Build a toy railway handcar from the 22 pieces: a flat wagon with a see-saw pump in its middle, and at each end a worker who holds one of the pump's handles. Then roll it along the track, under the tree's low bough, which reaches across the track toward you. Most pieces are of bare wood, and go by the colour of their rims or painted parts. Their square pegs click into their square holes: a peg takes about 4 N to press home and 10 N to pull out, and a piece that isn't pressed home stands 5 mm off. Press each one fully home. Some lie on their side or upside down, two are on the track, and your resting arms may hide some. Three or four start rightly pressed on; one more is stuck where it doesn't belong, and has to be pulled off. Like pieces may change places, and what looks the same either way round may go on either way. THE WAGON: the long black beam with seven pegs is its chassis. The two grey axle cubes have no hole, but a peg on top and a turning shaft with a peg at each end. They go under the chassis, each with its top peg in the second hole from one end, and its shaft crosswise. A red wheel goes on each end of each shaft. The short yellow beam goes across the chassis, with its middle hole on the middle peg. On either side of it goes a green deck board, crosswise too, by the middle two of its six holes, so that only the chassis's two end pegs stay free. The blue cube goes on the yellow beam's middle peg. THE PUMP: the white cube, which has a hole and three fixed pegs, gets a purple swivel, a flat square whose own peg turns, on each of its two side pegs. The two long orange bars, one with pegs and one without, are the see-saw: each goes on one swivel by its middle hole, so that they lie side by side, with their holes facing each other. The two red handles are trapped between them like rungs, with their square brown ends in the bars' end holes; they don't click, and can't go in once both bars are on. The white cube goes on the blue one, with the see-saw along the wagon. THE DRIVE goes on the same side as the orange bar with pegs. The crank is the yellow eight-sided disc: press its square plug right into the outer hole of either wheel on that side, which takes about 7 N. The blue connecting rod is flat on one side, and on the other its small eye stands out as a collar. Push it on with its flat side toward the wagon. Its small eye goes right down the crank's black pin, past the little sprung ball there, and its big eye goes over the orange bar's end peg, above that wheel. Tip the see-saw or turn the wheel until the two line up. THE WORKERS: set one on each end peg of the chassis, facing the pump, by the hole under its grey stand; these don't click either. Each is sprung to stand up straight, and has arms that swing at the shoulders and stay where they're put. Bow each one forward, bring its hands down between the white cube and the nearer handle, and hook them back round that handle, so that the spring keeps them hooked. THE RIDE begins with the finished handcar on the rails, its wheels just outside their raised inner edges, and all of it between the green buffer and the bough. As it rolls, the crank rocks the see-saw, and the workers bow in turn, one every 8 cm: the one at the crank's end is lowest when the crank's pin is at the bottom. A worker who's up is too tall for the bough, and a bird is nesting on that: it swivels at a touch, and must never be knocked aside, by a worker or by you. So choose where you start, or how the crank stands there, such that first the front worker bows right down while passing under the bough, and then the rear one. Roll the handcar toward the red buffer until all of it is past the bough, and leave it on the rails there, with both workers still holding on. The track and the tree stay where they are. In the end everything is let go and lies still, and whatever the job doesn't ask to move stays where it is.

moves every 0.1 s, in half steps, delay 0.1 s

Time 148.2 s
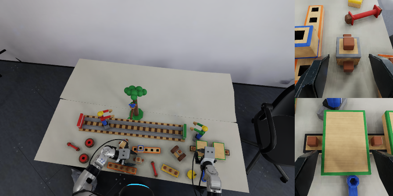C560 R579755314510570571599499487068e569722238 L487759303586549490489499401051e428730267

L488492499
L492496499
L496498498
hold
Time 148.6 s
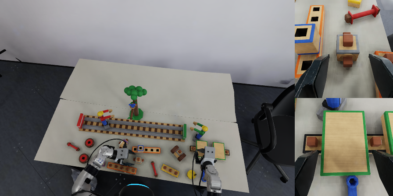C560 R579755314510569571599499487068e569721238 L485758303586549490489499401051e427729267

hold
hold
R490482479504500500496 L492494501498488502521
R480462456510502499500 L484484504496478504521
R475454452512500499500 L484480506497474506512
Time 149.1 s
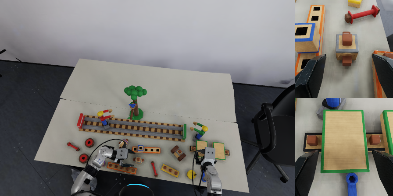C560 R579754309511569571599499486065e569721234 L483758303586551494495498400070e425728265

R469454453514500499500 L477476508496472504500
R466466443512500501500 L465474509496470504500
R464474435512502501500 L457474512498470504500
R464478435514502499500 L451472515498470504500
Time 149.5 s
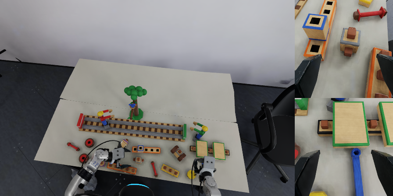C560 R574748299511565575599500485065e565721222 L477754304584554507512495401071e420724261

R463486433512502497500 L443474518498470504500
R468492435512500497500 L439474518499470506500
R468502435512500495500 L435476518501470506500
R467514433512500495500 L429478519501468506500
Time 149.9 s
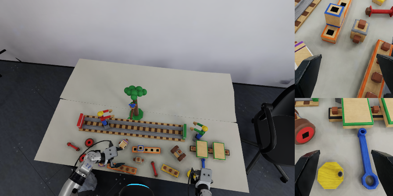C560 R568747287513560579599501483065e556721208 L467750306579557521529494404071e416719255

R466518435510500495500 L430480521500470504500
R466538457508498497500 L426480523500468504500
R468554477508498497500e448506477 L416484526499466506500
R473562487506498499500e461512490 L422488524499468506500
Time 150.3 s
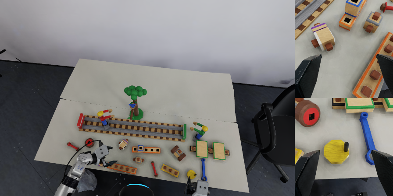C560 R564751279515555582598500482065e546721199 L457748308574559531543494410071e414715251

R479544486 L420490524499468506500
R485524489 L416496524499466506500
R489512491 L418498522499468508500
R491510491 L418502522499466508500
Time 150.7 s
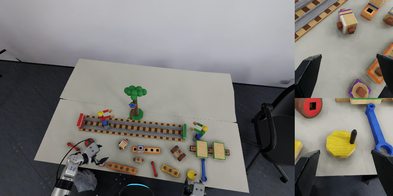C560 R562756279515552584598500483065e542723199 L443747312564562545561494421071e413713248

R491508491 L412506523497466508500
R491508491 L418508520497468508500
R491508491 L418516520497466508500
R491508491 L422520520497468510500
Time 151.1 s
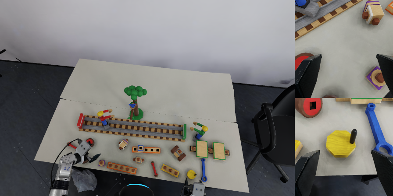C560 R562756279515552584598500483065e542723199 L432748315555565553572495431071e412712248

R491508491 L424522519497468508500
R491506495e506488495 L447522509495478507500
R494504497e508488497 L461526510494482505500
L469530511494484505500
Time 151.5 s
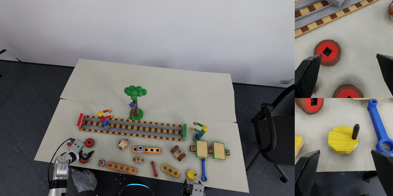C560 R561757278514553583599499484065e542722198 L423751319545566560582497443071e413713249

L471532511494484505500
L473532507495486507500
L476526504495488507500
L478524504494488505500
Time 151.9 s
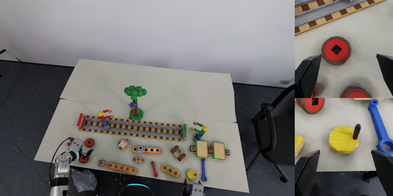C560 R561757277514553584599500483065e543721198 L420754321540567562585497448071e414715251

L480522504494490505500
L480522504496490504500
L480522504496490504500
L484516500496492502500
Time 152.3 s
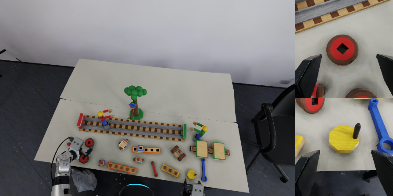C560 R561758277514553583599500483065e543721198 L418757323536568563588498452071e414716253

L488512497496494502500
Re508492499 L489508495
Re508492499 L490508497
L492508497
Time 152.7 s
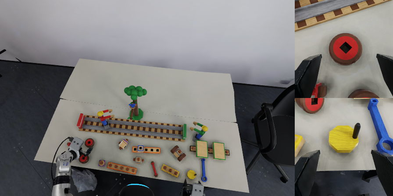C560 R561758277514553583599500483065e543721198 L418757323535569564589498454071e414717253

L491508495
L491506495
L491506495
L494504497
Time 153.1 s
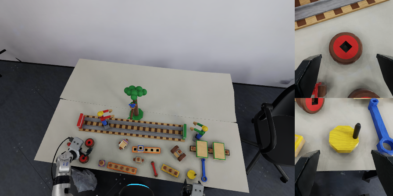C560 R561758277514553583599500483065e544720198 L418757323535569563589498454071e414717253

L492504497
L492504497
L492504497
L492504497
L492504497
L492504497
L492504497
L494504497
L494504499
L496502500
hold
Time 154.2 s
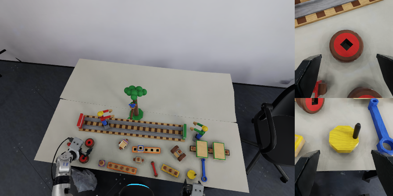C560 R561758277514553583599500483065e544720198 L417758323534570563589498454071e414717253

hold
hold
R502502516504500500500 L503508508502500502500
R503502530506500499500 L508516515
R501504534506500497500 L508520517
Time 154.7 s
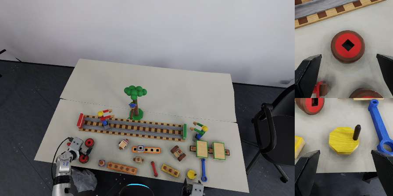C560 R561757280514551585598501483065e544722199 L417759324534569564589499455071e415717254

R502506518 L503516510
R501510512 L503516506
R503510514 L505514508
R504510516 L507516509
